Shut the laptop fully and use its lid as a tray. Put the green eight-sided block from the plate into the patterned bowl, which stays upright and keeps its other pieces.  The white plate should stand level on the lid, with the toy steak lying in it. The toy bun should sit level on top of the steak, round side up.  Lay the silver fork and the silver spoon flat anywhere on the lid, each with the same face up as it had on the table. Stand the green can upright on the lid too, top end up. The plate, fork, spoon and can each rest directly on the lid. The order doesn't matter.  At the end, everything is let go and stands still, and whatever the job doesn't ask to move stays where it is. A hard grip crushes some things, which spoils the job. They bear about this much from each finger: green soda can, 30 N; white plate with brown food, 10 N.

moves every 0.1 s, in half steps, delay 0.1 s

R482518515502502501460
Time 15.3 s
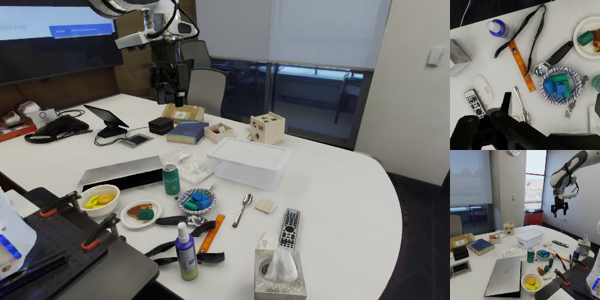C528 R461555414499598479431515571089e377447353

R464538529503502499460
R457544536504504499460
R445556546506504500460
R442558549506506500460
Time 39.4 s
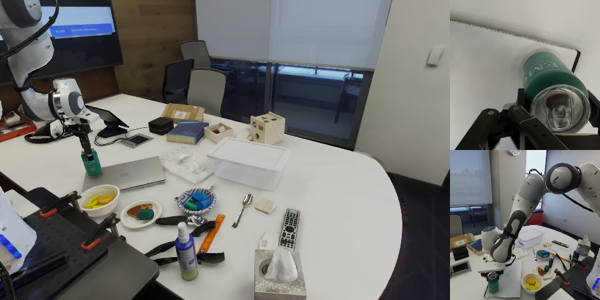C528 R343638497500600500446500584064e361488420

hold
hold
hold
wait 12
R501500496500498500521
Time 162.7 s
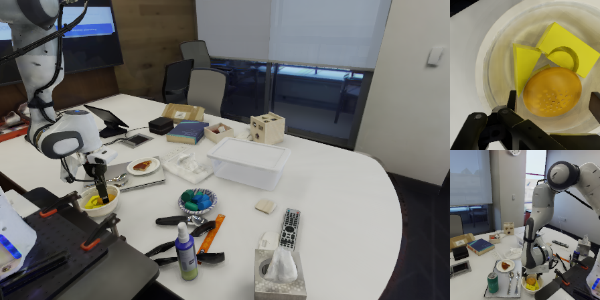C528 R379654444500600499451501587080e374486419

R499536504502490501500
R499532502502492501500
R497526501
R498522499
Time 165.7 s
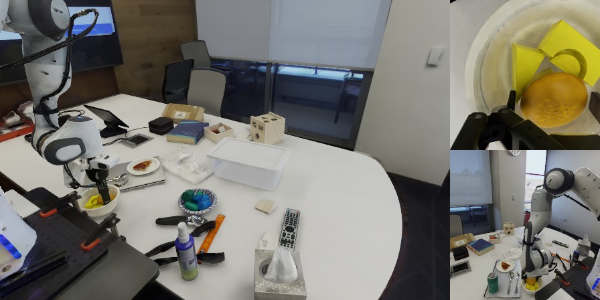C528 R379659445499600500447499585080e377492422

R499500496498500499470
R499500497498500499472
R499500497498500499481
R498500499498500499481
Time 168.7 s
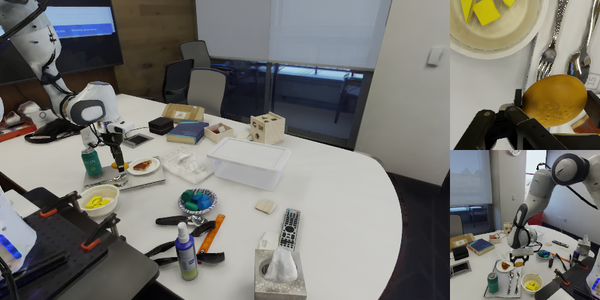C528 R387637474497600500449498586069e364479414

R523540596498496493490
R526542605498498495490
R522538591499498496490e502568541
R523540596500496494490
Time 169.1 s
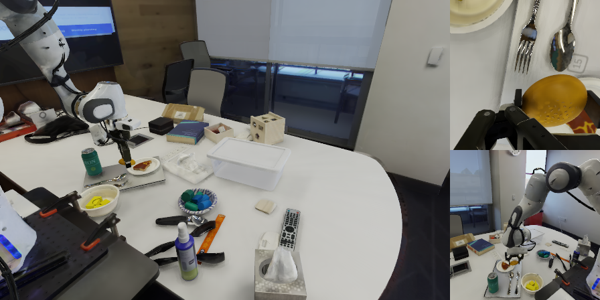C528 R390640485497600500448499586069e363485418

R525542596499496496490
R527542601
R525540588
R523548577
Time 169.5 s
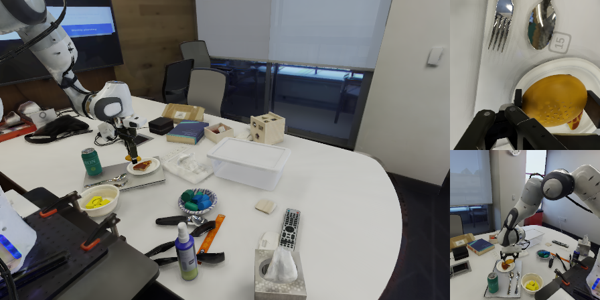C528 R392642496498600500448499586069e365492422

R517552564
R512554555498498495490
R509552550498498495490
R508546543499498496490
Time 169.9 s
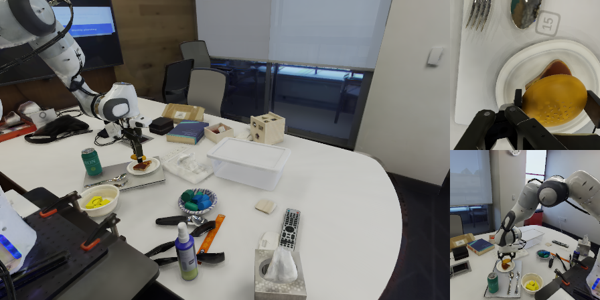C528 R395646503498600500448499586069e366499425

R507544534499496496490
R504542525499496496490
R502540518
R500540517
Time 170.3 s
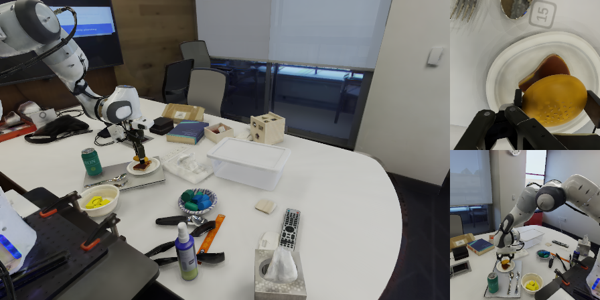C528 R396649506498600500448499586069e366503427

R499540515
R498536516
R498530516
R498524516
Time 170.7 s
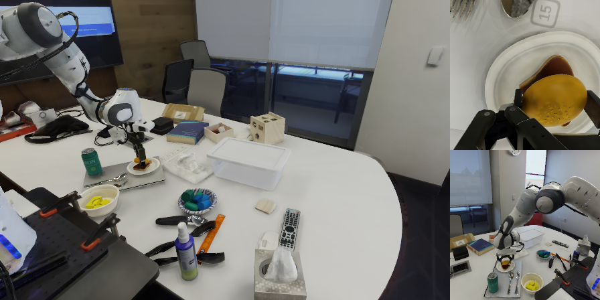C528 R396652506499600499448500585069e366506427

R496522516
R496520516
R497518514
R497514509
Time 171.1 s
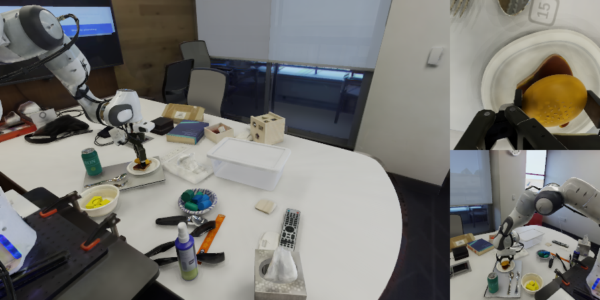C528 R396653507499600499448500585069e366507428

R500508506
R501502503
hold
hold
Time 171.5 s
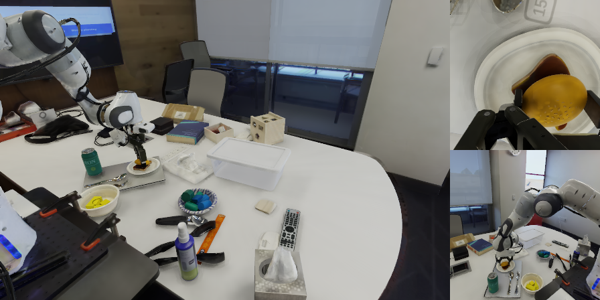C528 R396655508500600500447500585069e366509428

hold
hold
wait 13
R499498497500500500514
R499498497500500500513
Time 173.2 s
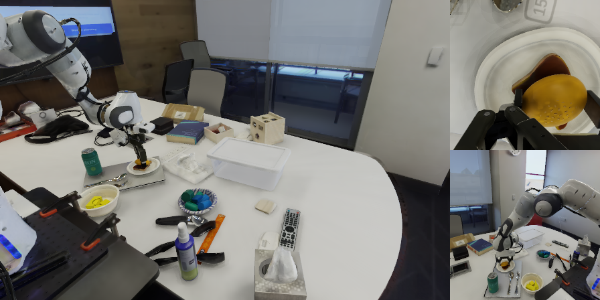C528 R396655508500600500447500585069e367509428

R498498499500500500513
R499498502500500500507
R501498503
R501498503
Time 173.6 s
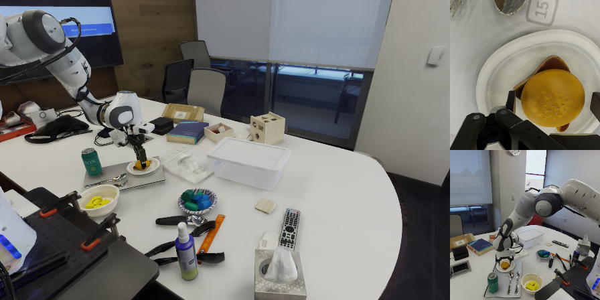C528 R396655507499600499447500585082e367508428

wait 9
R502468501
R502434501
R500396500
R498368495
R492368486
R490378479
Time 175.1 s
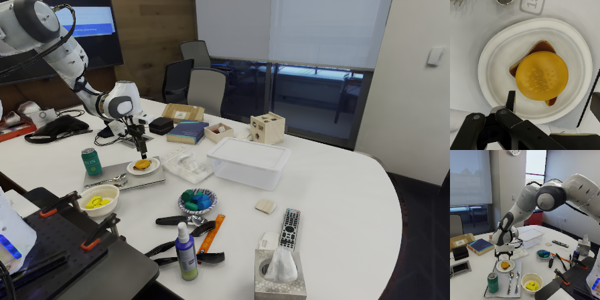C528 R397642510500600502447499585082e366501426

R490420475
R492458476
R493488478
R496502482
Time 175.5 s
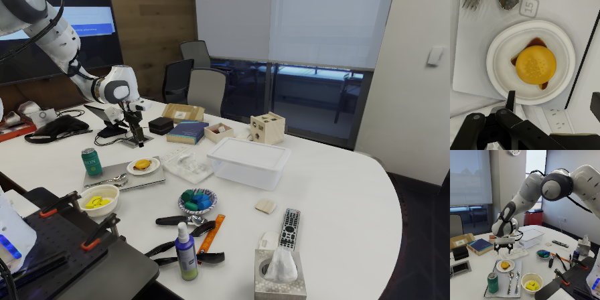C528 R396630510499600502446498584082e365491422

R497504486
R496500492
R495498496
R496498499
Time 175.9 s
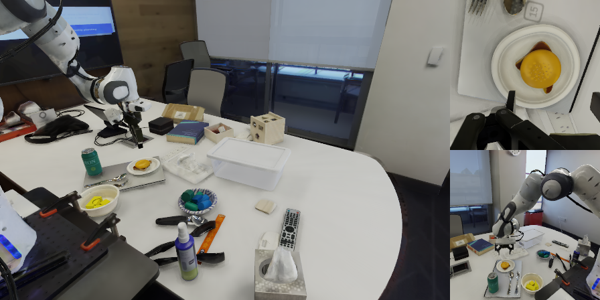C528 R396630508499600500447500585082e365491422

hold
hold
hold
hold
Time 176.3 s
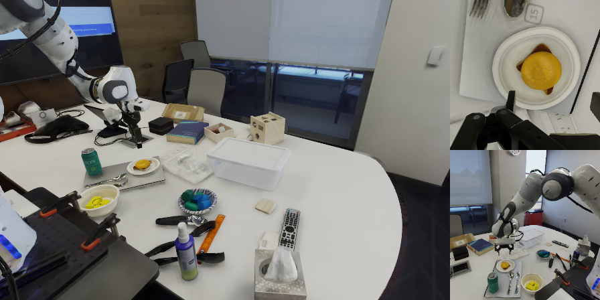C528 R396630507500600499447500585082e364491421

hold
hold
hold
hold
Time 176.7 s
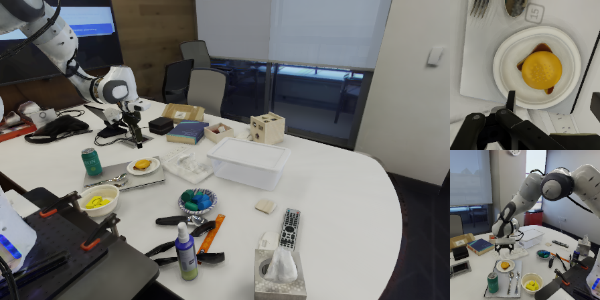C528 R396630507500600499447501585082e364491421

hold
hold
hold
hold
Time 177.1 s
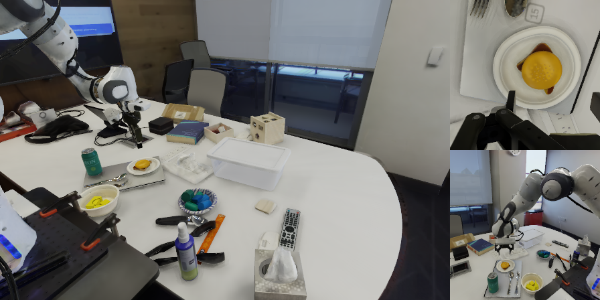C528 R396630507500600499447501585082e364491421

hold
hold
hold
hold
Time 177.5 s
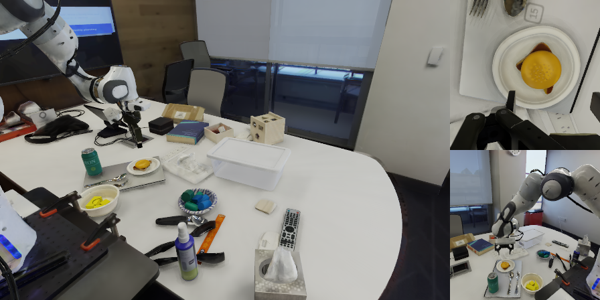C528 R396630508500600499447500585082e364491421

done
